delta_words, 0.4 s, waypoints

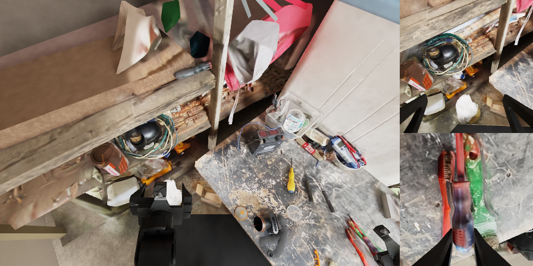R 606 730 -73, 14 99 8, 95 -16 28, 26. L -102 500 111, -9 50 86, 99 14 2, 99. Base. Camera 790, 0 87 49, 100 1 0

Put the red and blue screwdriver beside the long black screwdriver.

R left 7 up 2 away 99 tipaway 2 ccw 7 tipright 2 close 26 L right 0 tipaway 0 close 1
